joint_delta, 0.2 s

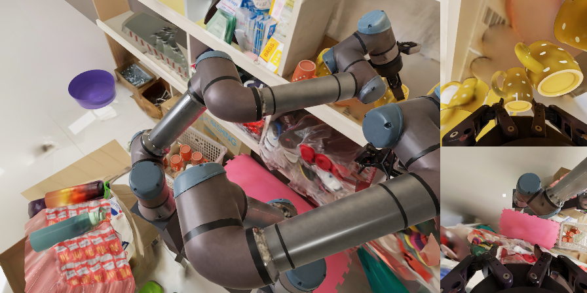R joints 45 -125 105 -70 -90 -45, 253 -344 1077, 0 0 -100, -1 100 0, 88. L joints 42 -49 46 -125 -104 18, 659 -349 1057, 22 -60 -77, 94 34 0, 61. Camera -248 -144 1723, 49 28 -82, 49 -87 0

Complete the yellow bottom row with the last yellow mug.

L500500500500500500526
